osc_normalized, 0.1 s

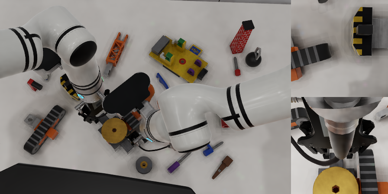R 308 -27 31, 26 22 -94, 64 -77 0, 24. L 349 65 39, -2 -1 -100, 65 -76 -1, 31. Camera 97 -34 756, 38 -2 -93, -4 -100 0

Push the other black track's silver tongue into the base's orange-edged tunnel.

[-0.002, 0.002, 0.000, 0.000, 0.000, 0.000, 0.59, -0.012, 0.084, 0.041, -0.060, -0.033, 0.038, 0.06]
